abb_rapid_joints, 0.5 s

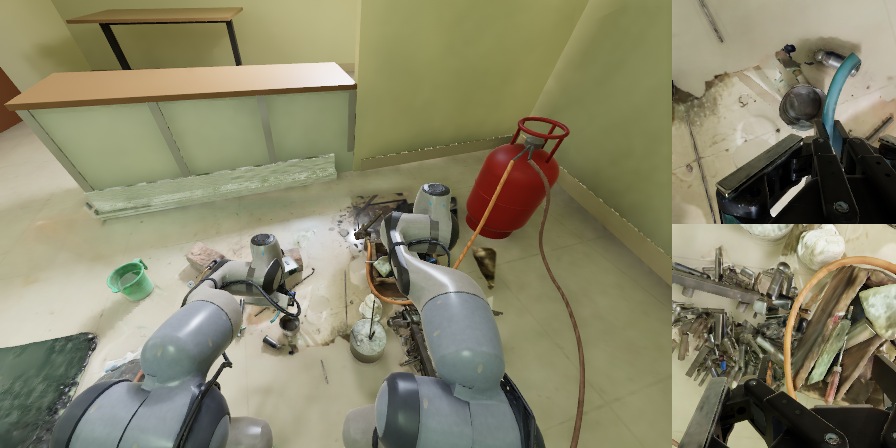R joints 0 -20 -16 -125 -9 108 56, 440 -370 364, 4 -5 -100, 94 35 2, 88. L joints -1 -16 -11 -143 -4 122 1, 400 113 209, -9 1 -100, 19 98 -1, 11. Camera -85 -66 1115, 70 -4 -71, -7 -100 -1
T_ROB_R: MoveAbsJ [-0.4,-20.0,-16.1,-124.7,-8.7,108.4,56.4], vmax, fine, tool0;
T_ROB_R: g_MoveTo 87.9;
T_ROB_L: MoveAbsJ [-1.5,-16.0,-11.2,-142.9,-4.5,122.3,1.2], vmax, fine, tool0;
T_ROB_L: g_MoveTo 11.1;

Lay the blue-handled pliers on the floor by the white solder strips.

T_ROB_R: g_MoveTo 88.0;
T_ROB_L: MoveAbsJ [-6.8,5.2,-18.7,-138.5,0.5,142.6,-9.2], vmax, fine, tool0;
T_ROB_L: g_MoveTo 0.0;
